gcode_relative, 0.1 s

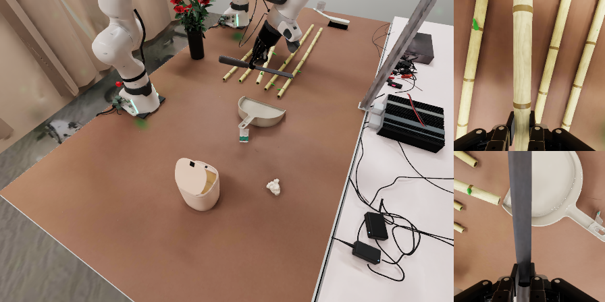R 490 -329 265, -39 -11 -91, 53 -84 -12, 17. L 402 245 148, -19 2 -98, -96 -22 18, 21. Camera 817 -1084 770, -32 52 -79, 87 49 -3

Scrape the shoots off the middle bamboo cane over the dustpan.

T1 G91 G1 X-5.1 Y9.5 Z1.6 A0.2 B-0.3 C-0.1 S0.4
T2 G91 G1 X-1.6 Y-10.1 Z5.3 A0.0 B1.4 C1.0 S0.3
